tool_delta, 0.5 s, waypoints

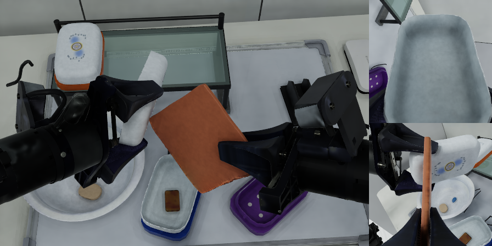R 48 410 219, -84 39 38, 52 37 77, 5. L -57 435 275, 69 40 61, 27 -92 30, 77. Camera 729, -1 85 52, 100 1 0

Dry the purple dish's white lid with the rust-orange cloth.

R509547523494500503495 L498500500500499500489
